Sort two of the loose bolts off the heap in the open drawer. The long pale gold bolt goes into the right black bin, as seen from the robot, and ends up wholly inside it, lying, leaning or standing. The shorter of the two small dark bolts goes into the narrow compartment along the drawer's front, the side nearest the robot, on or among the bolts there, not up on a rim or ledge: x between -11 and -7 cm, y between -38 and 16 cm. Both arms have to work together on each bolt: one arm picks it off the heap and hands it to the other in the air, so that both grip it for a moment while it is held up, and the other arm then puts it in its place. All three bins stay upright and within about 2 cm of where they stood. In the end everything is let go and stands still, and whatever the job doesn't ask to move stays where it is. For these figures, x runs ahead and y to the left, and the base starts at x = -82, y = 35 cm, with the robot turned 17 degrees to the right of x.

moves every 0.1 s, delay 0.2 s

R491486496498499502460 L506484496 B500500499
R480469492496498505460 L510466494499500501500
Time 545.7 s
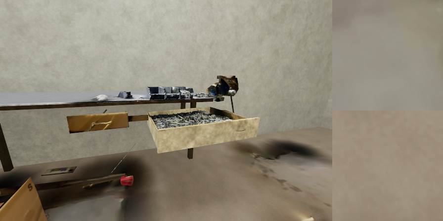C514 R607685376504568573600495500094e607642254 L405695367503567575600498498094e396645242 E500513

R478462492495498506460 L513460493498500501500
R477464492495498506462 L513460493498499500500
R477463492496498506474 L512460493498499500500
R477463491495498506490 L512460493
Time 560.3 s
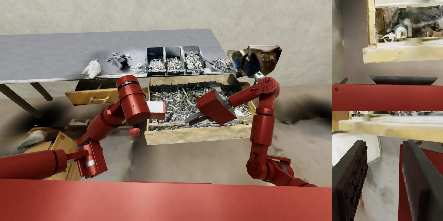C552 R523627337429571501571571498022e576616286 L478626339501595531600500497094e437603300 E500551

B516490506
B516490506
B516490506
B516490506
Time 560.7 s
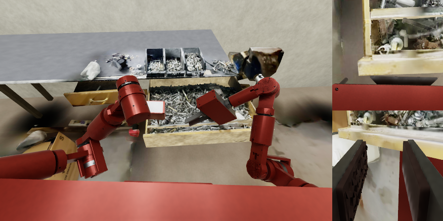C552 R523628332429571501571571499022e577617281 L479627334500595531600500498094e437604295 E500551

B516490506
B515490506
B515490506
B515490507
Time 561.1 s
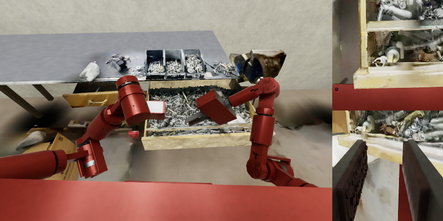C552 R521622332429571501571571498022e574611281 L476621334501595531600500497094e435598295 E500551

B516490507
B516490506
B516489506
B516489506
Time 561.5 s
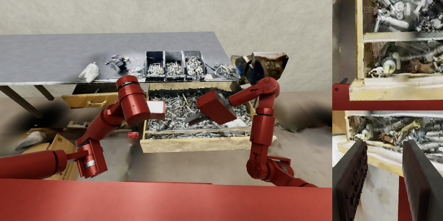C551 R522627331429571501571571499022e576616280 L478626332500595531600500498094e437603294 E500551

B515490506
B515490506
B515490506
B516490506
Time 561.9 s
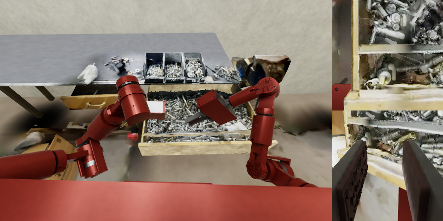C552 R527630334429571502571571498022e580619282 L482630336501595531600500496094e440606298 E500551

B516490506
B516490506
B516490506
B515490506
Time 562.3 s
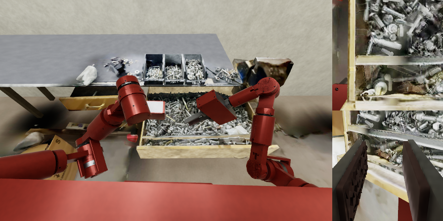C552 R526624334429571501571571498022e579614283 L481624336501595531600500497094e439601297 E500551

B515489507
B515489506
B516489506
B516490506
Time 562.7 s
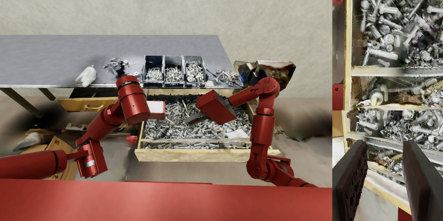C552 R526624329429571502571571498022e578613278 L481623332501595531600500496094e439600294 E500551

B516490506
B516490506
B515490506
B511492505
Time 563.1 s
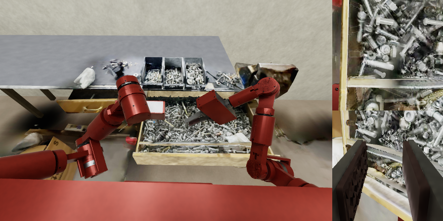C553 R525630332429571501571571498022e578619281 L480629334501595531600500497094e438606296 E500551

B507495503
hold
hold
hold
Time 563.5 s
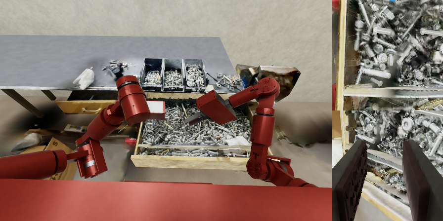C552 R521625334429571501571571498022e574614283 L476624336501595531600500497094e435601298 E500551

hold
B501494500
B502489500
B503485500
B504482500
B504482500
B504482500
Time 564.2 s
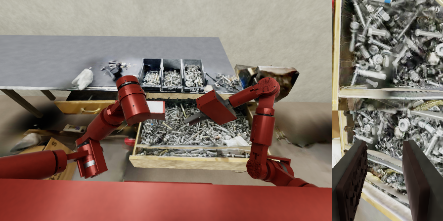C552 R525628333429571502571571498022e578617282 L481627335501595531600500497094e439604297 E500551

B504482500
B504482500
B504482500
B504482500
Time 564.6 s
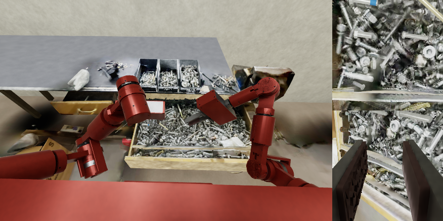C553 R521626330429571501571571499022e574615279 L477625332500595531600500498094e435602294 E500551

B504482500
B504482500
B504482500
B504482500
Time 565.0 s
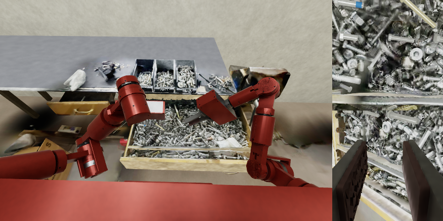C553 R524629329429571502571571497022e576618277 L479629331501595531600500496094e437605293 E500551

B504482500
B504482500
B504481500
B504481500
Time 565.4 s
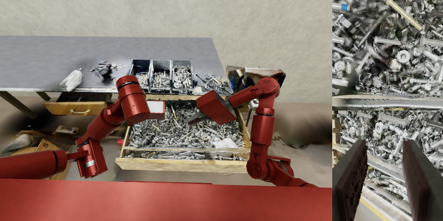C552 R521632334429571501571571499022e574621283 L476631335500595531600500498094e435608297 E500551

B504481500
B503486500
B502492500
hold
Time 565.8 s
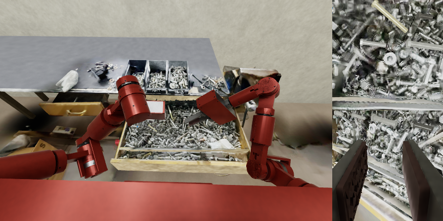C552 R522626332429571501571571498022e574615281 L477625334501595531600500497094e435602296 E500551

hold
hold
L499505502498495499460
L498511505496489498460
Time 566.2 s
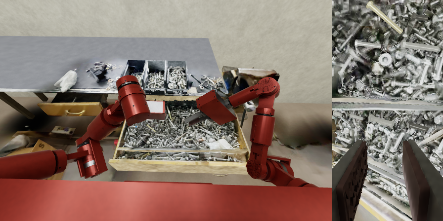C552 R523627332429571501571571498022e576617280 L479627334501595531600500497094e437604295 E500551

L499510505496490498460
L499509504496490498462e492495508
L499511505496488498473e490494509
L498510505497490499490
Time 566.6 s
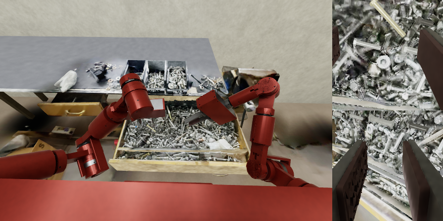C552 R523627332429571501571571498022e576617280 L478631335500597525599497513033e436603296 E500551

L498510504497490499500
L498511505496488498500
L499509504496490498500e491494508
L499510504496490498500e488493511
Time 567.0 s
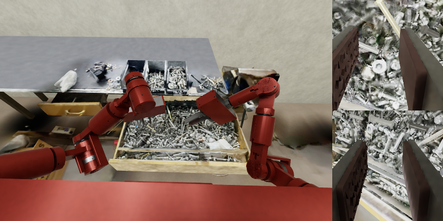C552 R523627332429571501571571498022e576617280 L476636338497598520595497530025e434602298 E500551

L498510506496488498500
L499509504497489499500
L499509504497491499500
L499509504497491498500e489494509
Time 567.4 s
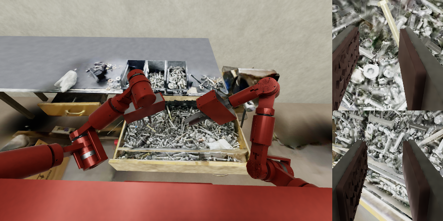C552 R523627332429571501571571498022e576617280 L476640340496599514589497545024e431601300 E500551

L499508503497492498500e487492511
L498506504498494499500
L499506503498493499500
L499505502498493499500
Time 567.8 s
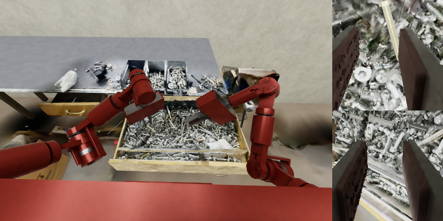C552 R523627332429571501571571498022e576617280 L477644340498600509584497555024e429599302 E500551

L500505502498494499500e492493508
L500505502498495499500e489491509
L498504503498496500500
L499504502498496500500
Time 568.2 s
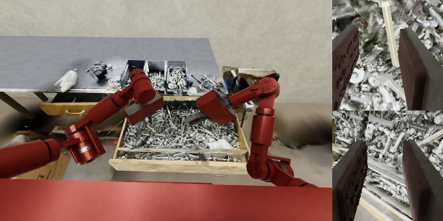C552 R523627332429571501571571498022e576617280 L476646341499600506578497563024e428598303 E500551

L500503501499497499500
L500502501499497499500e493496505
L499503502499496500500e493494506
L499503503499496500500
